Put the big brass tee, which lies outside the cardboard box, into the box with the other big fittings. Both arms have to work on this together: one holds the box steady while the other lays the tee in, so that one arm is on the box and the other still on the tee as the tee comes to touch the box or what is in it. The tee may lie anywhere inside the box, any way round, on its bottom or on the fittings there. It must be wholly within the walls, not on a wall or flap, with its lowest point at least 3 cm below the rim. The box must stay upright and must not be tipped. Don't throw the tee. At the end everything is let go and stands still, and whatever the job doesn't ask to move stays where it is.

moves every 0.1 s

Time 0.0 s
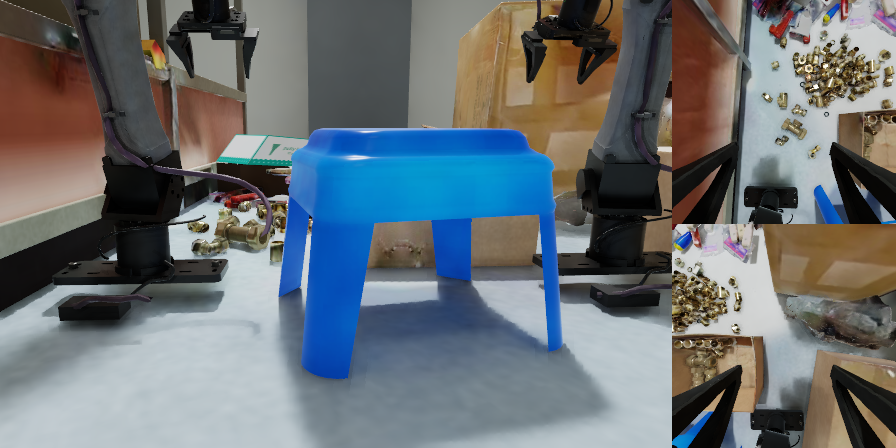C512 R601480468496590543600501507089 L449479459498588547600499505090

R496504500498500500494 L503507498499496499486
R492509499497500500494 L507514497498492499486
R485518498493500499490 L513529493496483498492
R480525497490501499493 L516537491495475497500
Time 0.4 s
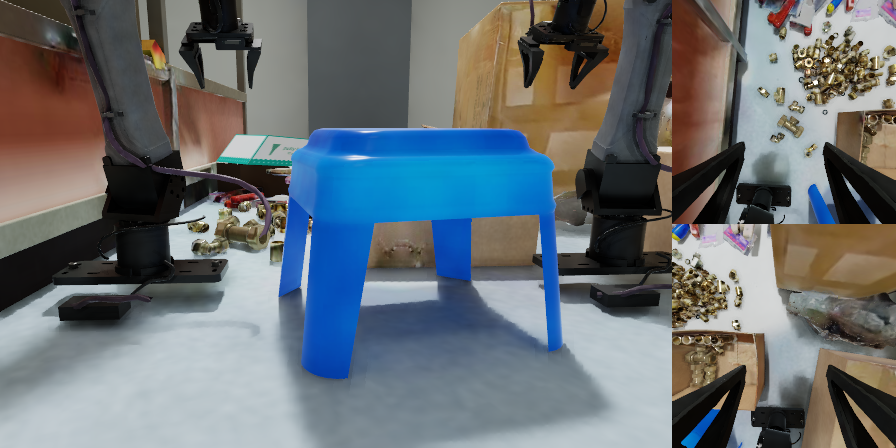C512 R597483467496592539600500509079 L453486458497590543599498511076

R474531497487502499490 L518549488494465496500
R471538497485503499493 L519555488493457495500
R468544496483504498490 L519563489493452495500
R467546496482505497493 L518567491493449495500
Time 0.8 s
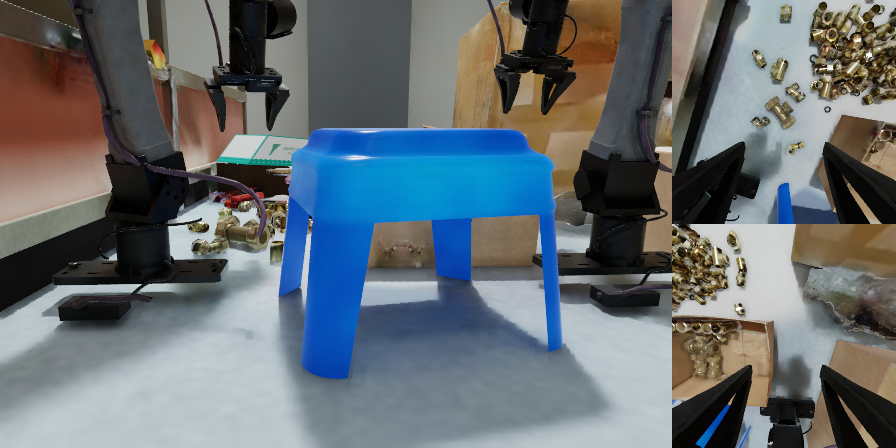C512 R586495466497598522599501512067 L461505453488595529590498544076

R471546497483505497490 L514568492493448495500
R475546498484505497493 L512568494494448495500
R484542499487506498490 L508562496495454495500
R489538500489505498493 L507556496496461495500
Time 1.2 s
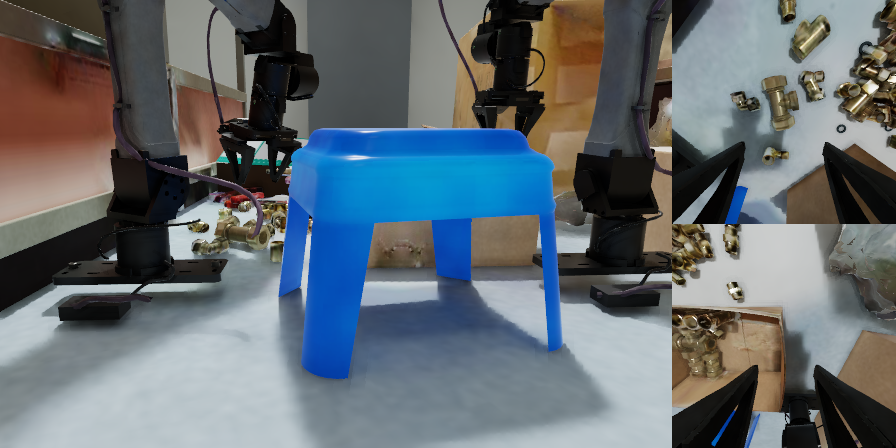C512 R578510465500600503599499510054 L465527451481597514561500579076

R494528501492504499490 L504541497498474496500
R496522501494502499493 L503531498499484497500
R497512500497502500500 L501518498500491498500
R498507498 L499510497499495500500
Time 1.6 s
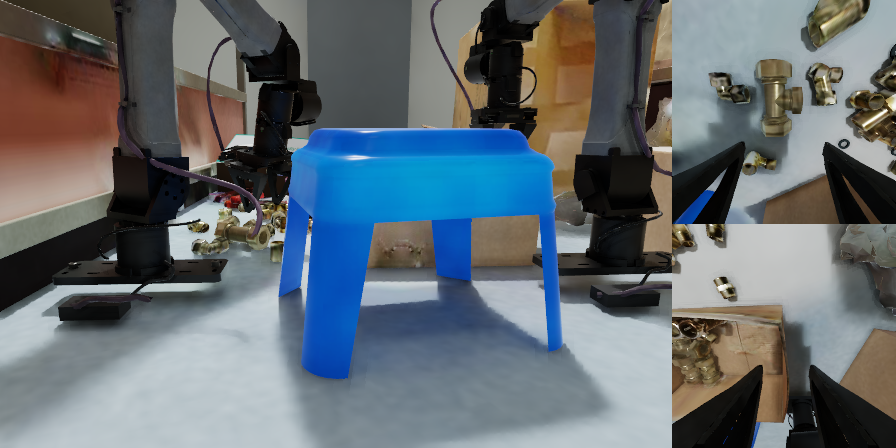C512 R577517466502600498600499508046 L467536452484598513548497588076

R498503498 L497505495498497501500
R498502498 L496504494497498502500
R499501497 L495504492496498502500
R499502497 L494504491496498503500
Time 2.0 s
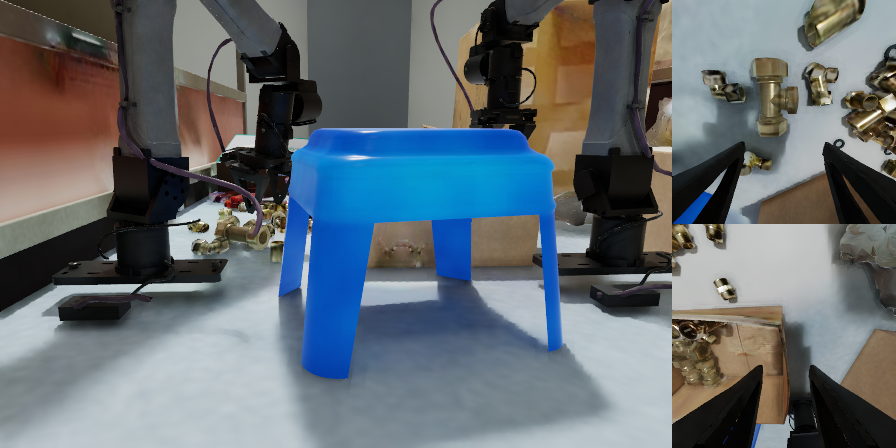C512 R577517466501600498600499507046 L467536452485598514547495588076

R499502497 L494504491496499503500
R499501497 L494503492496499502500
L496501494497500502500
L497500496
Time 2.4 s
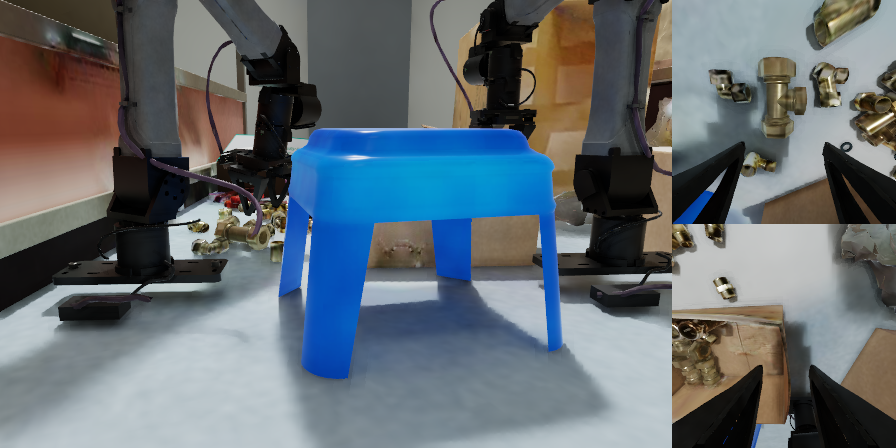C512 R577517466502600498600499507046 L466537451483598511546498589076

L498500498
hold
hold
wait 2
R499510499 L497509497
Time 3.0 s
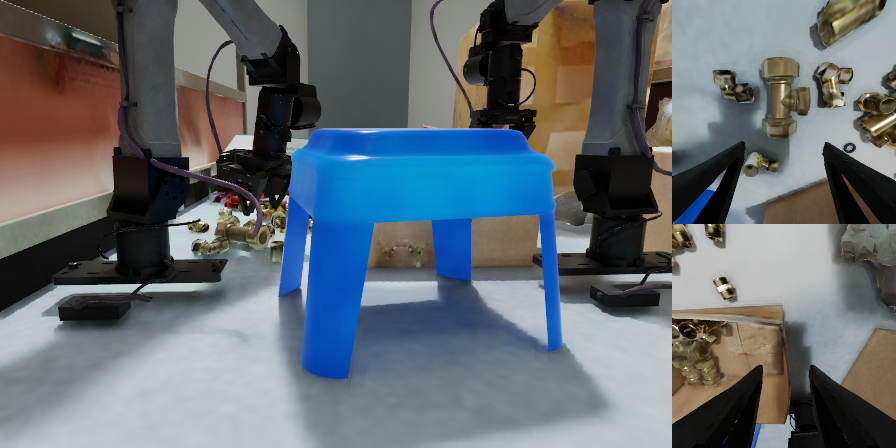C512 R577517466502600497600499507046 L466538450482598510546500589076

R499519498 L493518494
R499532498 L494530495
R498537503 L498536502503500498500
R497532508504499501488 L504531509504500497500
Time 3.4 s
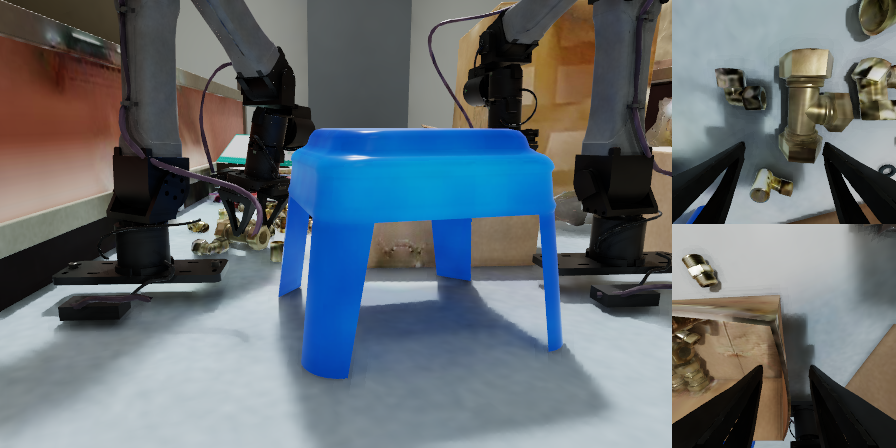C512 R578528462503600492600498507043 L462547445480598505545504589076

R496525511505499501488 L506524512505501497500
R496513513505499502479 L507512512505501497485
R497505511505500502485 L507505511505501497485
R498500509504500501492 L506501509504501497492
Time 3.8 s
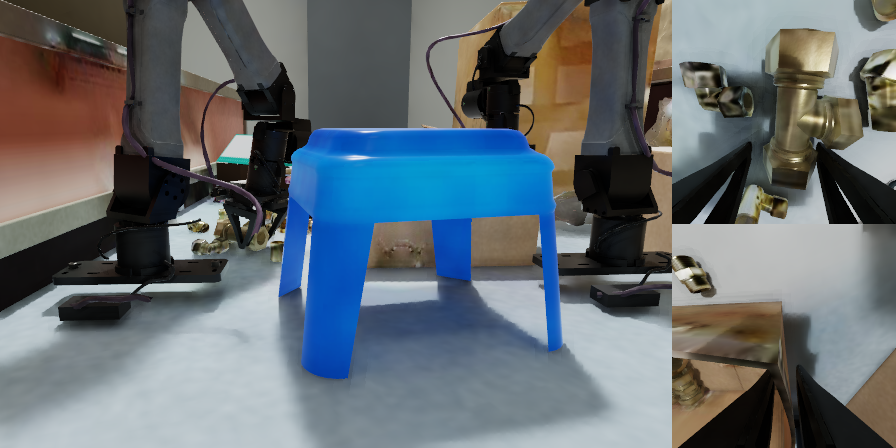C512 R577532463502600495600498507020 L463552447481598507545502589062

R499500506 L504501506503501498500
R500500504 L503501505
R500499503 L503500504
R500499502501500500485 L503500504502501499460
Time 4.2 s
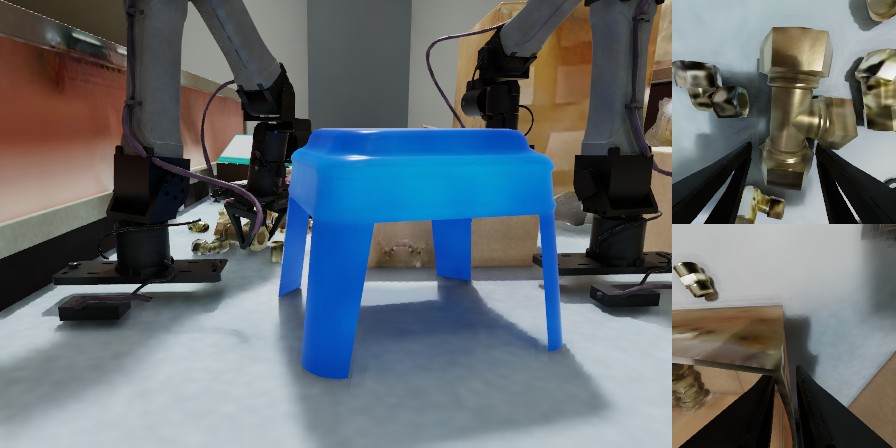C512 R576533464502600496600499507015 L463552448482598509545500589055

R500499502500500500485 L502500503501501499460
R501500501500500500495 L501500501500501500460
R502499501 L501500501500501500460
L501500501500501500460
